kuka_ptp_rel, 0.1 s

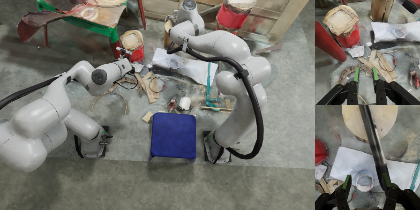R joints 32 17 -6 -101 -2 132 23, 627 -114 279, 24 6 -97, 12 -99 -3, 68. L joints -27 -46 -9 -171 19 165 -32, 359 181 327, 64 -21 -74, -31 -95 0, 30. Camera -232 3 1274, 35 0 -94, 4 -100 2

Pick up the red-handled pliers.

R: PTP_REL {A1 0.50, A2 -1.42, A3 0.02, A4 -1.83, A5 -0.18, A6 -0.06, A7 1.64}
L: GRIP(30.0)
